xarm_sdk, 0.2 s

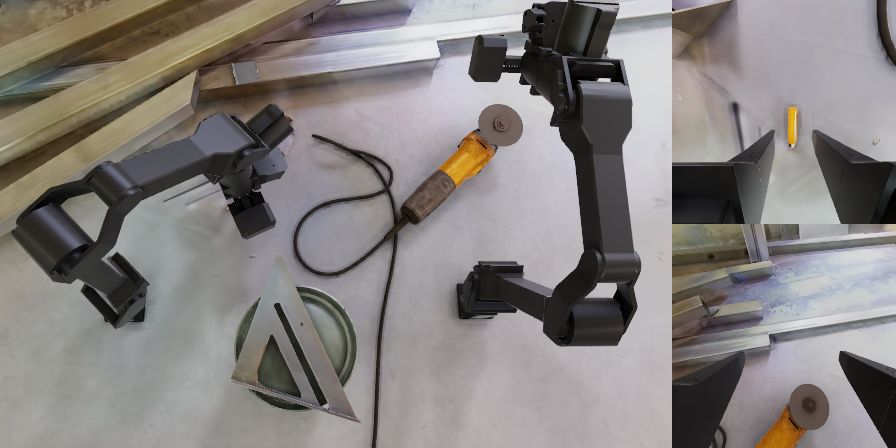R 356 -313 281, 76 -2 -65, 0 -100 2, 86. L 188 120 39, 2 -2 -100, -90 -43 -1, 34. Camera -115 53 966, 26 -11 -96, -2 -99 11
right.set_servo_cartesian([356.3, -312.9, 280.5, 177.9, -49.6, 1.4])
right.set_gripper_position(850)
left.set_servo_cartesian([187.6, 120.3, 38.8, -179.5, -1.2, -64.4])
left.set_gripper_position(340)

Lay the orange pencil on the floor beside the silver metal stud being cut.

right.set_servo_cartesian([356.3, -313.0, 280.8, 177.9, -49.6, 1.4])
left.set_servo_cartesian([186.9, 120.5, 19.2, -179.8, -1.0, -64.5])
left.set_gripper_position(316)
